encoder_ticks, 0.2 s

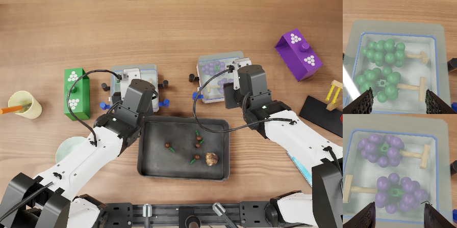R joints 17 88 41 -3 6 4, 369 -155 93, 65 9 -76, 18 -98 3, 43. L joints -29 81 40 -9 -22 -25, 338 142 117, 69 5 -72, 9 -100 1, 53. Camera 28 34 902, 30 0 -95, -2 -100 -1
2243,3047,2519,2016,2114,2090,43,1715,2973,2500,1945,1794,1760,53

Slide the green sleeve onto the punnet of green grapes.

2283,3125,2682,1904,2007,1904,44,1827,3004,2636,1766,1867,1586,54
